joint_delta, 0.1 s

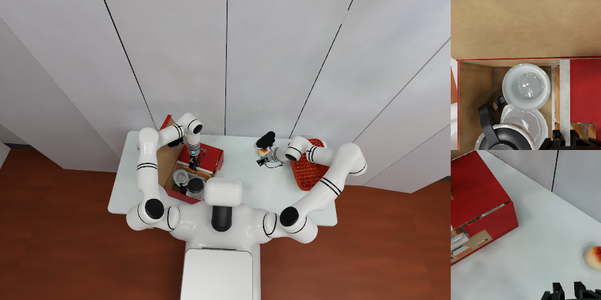R joints 74 47 -169 -108 93 32 19, 365 -165 207, 29 27 -92, 69 -72 0, 20. L joints -78 -83 154 59 -103 -80 -118, 334 164 137, -17 5 -98, 95 -27 -18, 13. Camera -180 -20 1355, 46 3 -89, 7 -100 1

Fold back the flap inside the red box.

R500500500500500500500499 L478553481552487481475487
